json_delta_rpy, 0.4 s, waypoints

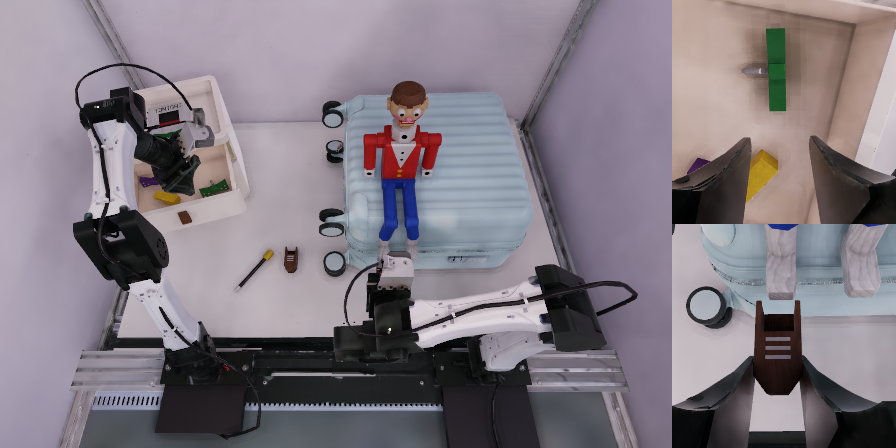R 137 -91 177, 93 0 -37, 0 -100 -1, 31. L 367 349 234, 23 -44 -87, -89 -45 -1, 41. Camera -198 -24 971, 52 4 -85, 1 -100 -4

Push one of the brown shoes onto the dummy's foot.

{"right": {"position": {"x": 2.0, "y": 0.1, "z": 1.1}, "rotation": {"roll": -0.7, "pitch": 0.0, "yaw": -0.2}, "grip": 0.00}, "left": {"grip": 0.47}}
